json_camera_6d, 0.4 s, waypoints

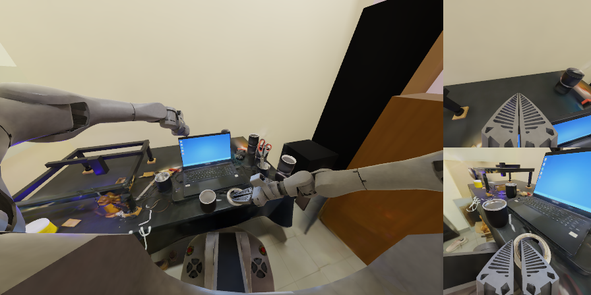R 73 269 673, -74 39 55, 34 -48 81, 18. L -249 -89 894, -4 13 99, 100 -4 5, 0. Base. Camera 613, 0 -86 -51
{"right": {"position": [0.073, 0.269, 0.673], "rotation": [-0.580, -0.784, -0.220, 0.344, -0.481, 0.806], "gripper": 0.018}, "left": {"position": [-0.249, -0.089, 0.894], "rotation": [-0.045, -0.990, 0.130, 0.998, -0.039, 0.050], "gripper": 0.000}, "base": [0.000, 0.000, 0.000]}

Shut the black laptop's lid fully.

{"right": {"position": [0.073, 0.269, 0.673], "rotation": [-0.580, -0.785, -0.220, 0.345, -0.481, 0.806], "gripper": 0.018}, "left": {"position": [-0.250, -0.085, 0.903], "rotation": [-0.045, -0.990, 0.131, 0.998, -0.038, 0.051], "gripper": 0.000}, "base": [0.000, 0.000, 0.000]}
